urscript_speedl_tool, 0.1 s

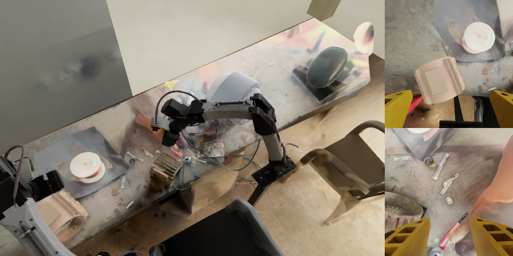R -114 898 570, -59 81 -2, -1 1 100, 47. L -465 724 263, -26 88 39, 84 1 54, 94. Camera 1037, 1 82 57, 100 -2 0

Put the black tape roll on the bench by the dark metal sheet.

speedl(in_tool([-0.202, -0.041, -0.071, -0.11, 0.03, 0.07]), a=5) # right
rq_move(124) # right
speedl(in_tool([0.000, 0.000, 0.000, 0.00, 0.00, 0.00]), a=5) # left
rq_move(0) # left
